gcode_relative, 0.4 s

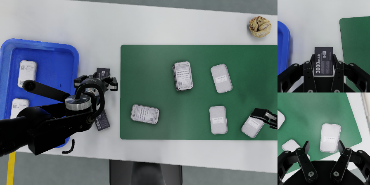R 239 -388 68, 2 2 -100, -45 -89 -2, 74. L 367 171 44, 42 -2 -91, -4 -100 0, 47. Camera 307 31 695, 1 1 -100, 4 -100 -1

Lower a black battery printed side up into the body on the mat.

T1 G91 G1 X0.2 Y-0.2 Z-0.1 A0.0 B0.1 C0.0 S74.4
T2 G91 G1 X0.0 Y0.0 Z0.0 A0.0 B0.0 C0.0 S40.3
